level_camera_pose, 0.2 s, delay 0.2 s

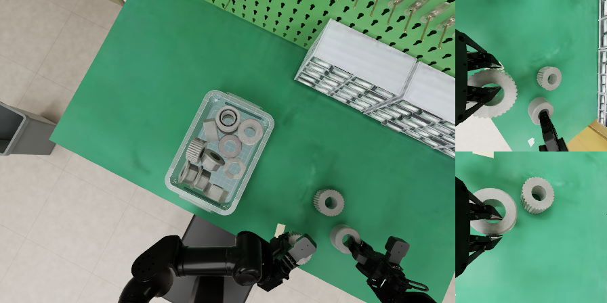R 490 883 -286, 3 94 33, 96 7 -28, 33. L 230 838 -265, 48 86 17, 63 -21 -75, 40. Camera 967, 0 100 7, 100 0 0
R623721179503594533596507472033 L557710184548586517563479425040

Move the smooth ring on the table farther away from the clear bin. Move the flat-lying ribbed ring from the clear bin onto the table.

R628724176503595533596507471000 L562719175548586517562480424000
